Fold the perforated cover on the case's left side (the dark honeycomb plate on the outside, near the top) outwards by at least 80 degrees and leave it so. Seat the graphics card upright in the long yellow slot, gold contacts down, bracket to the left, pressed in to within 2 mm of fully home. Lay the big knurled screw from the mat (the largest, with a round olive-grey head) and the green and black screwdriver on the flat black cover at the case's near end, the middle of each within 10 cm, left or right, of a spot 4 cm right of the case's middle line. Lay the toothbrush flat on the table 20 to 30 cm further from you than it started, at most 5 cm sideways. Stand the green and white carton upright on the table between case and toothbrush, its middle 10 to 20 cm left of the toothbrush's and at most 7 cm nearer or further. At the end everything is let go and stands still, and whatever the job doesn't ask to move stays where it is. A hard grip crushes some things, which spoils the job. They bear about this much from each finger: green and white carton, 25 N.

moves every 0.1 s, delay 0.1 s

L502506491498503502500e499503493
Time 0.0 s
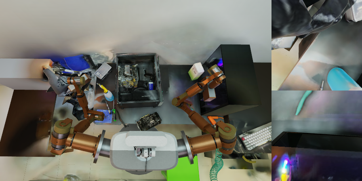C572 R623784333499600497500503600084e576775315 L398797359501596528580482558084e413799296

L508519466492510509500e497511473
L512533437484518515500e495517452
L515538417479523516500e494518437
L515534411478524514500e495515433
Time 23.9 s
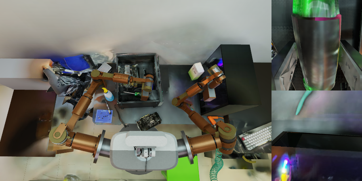C572 R623784333499600497500503600084e576775315 L514794335491599492490491401031e438730347

L500505500e500492502
L500501500500501500514
L499500501500500500508
L500500500
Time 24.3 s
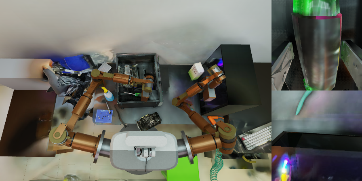C572 R623784333499600497500503600084e576775315 L514797335490599492489491401039e438729347

hold
hold
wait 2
L500495500
L500490500
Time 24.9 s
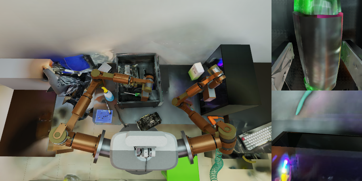C572 R623784333499600497500503600084e576775315 L514796335491599492489491401039e438728347

L500489500
L500488500
L500487500500500500525
L500486501500500500525e501484503
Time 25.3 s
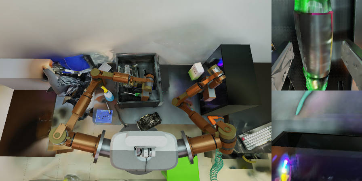C572 R623784333499600497500503600084e576775315 L515792335491599491489490401047e438726348

L500492501500500500508e500486503
L500498501
hold
hold
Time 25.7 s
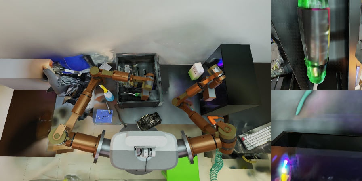C572 R623784333499600497500503600084e576775315 L514789335491599492489491401064e438722349

hold
L500499502500498500500e499502500
L501496509501493498500e495508500
L502492519502485495500e488516501
L499490528503478493500e483524500
L493489537503472493500e479530499
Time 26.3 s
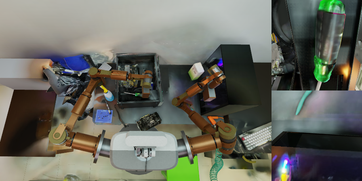C572 R623784333499600497500503600084e576775315 L515786341497600493505493400064e434727349

L486490545501465492500e476535497
L476493551500460492500e472539494
L463498555500457493500e471540491
L452504554498455495500e471540488
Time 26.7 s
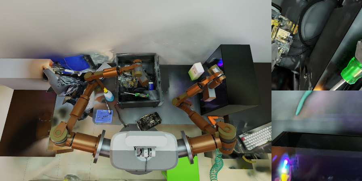C572 R623784333499600497500503600084e576775315 L507782361511599498557492418064e424742347

L443510551496454496500e472538486
L439514543496456498500e473535485
L438518534495461499500e477531485
L444518525495467500500e480526486
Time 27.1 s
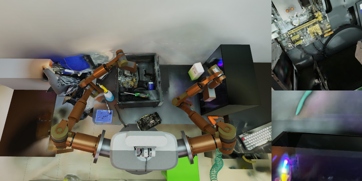C572 R623784333499600497500503600084e576775315 L483786382516599502595486472064e412757342

L457516515496475501500e486518489
L474510508498486500500e491511493
L490504503499495500500e497505497
L498501500
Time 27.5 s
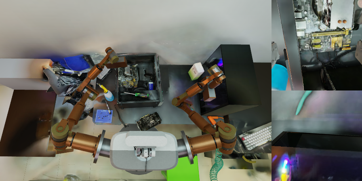C572 R623784333499600497500503600084e576775315 L467792389514599502599486504064e406764337

hold
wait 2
L500503494497500502500
L500505489494500505500
L501505488494500505500
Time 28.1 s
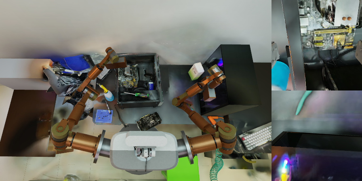C572 R623784333499600497500503600084e576775315 L466793387512599498599488505064e407764337

L501505488494500505500
L500506488493501505500
L501505488494501505500
L501506488496500504500
